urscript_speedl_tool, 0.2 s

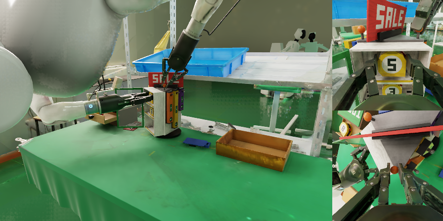R -5 168 975, -42 86 30, 88 46 -8, 16. L -66 226 1008, 90 -8 43, 43 0 -90, 53. Camera 422, 0 28 96, 100 0 0

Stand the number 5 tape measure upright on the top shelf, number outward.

speedl(in_tool([0.000, 0.000, 0.000, 0.00, 0.00, 0.00]), a=5) # right
rq_move(215) # right
speedl(in_tool([-0.024, 0.000, -0.002, 0.00, 0.00, 0.00]), a=5) # left
rq_move(148) # left
